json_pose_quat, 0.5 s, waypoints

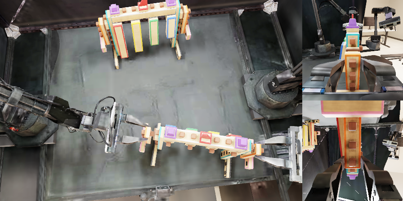R -223 -288 209, 25 93 -27, -97 26 0, 31. L -133 38 206, -26 -97 -1, -97 26 0, 31. Camera -273 25 910, 32 -2 -95, -11 -99 -1
{"right": {"position": [-0.223, -0.288, 0.209], "rotation": [0.480, -0.484, 0.632, 0.368], "gripper": 0.031}, "left": {"position": [-0.133, 0.038, 0.206], "rotation": [0.559, 0.432, -0.564, 0.428], "gripper": 0.031}}

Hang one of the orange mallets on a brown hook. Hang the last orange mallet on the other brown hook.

{"right": {"position": [-0.220, -0.280, 0.209], "rotation": [0.482, -0.482, 0.634, 0.366], "gripper": 0.000}, "left": {"position": [-0.135, 0.031, 0.207], "rotation": [0.560, 0.433, -0.562, 0.428], "gripper": 0.000}}
